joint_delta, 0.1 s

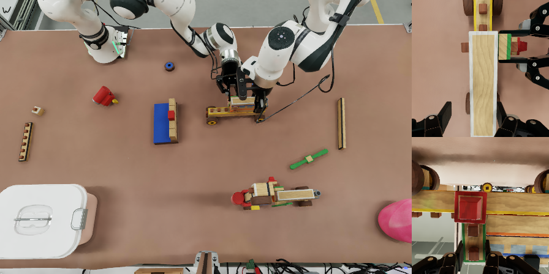R joints 65 58 23 -90 -114 83 -41, 348 132 123, 100 5 -1, -6 100 -6, 31. L joints -19 4 -20 -138 4 143 46, 388 217 140, 1 -1 -100, -100 -4 -1, 64. Camera 830 28 933, -35 -2 -94, 0 100 -2

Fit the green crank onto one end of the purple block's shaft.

R495500499498500501502469 L500497499491500499499499
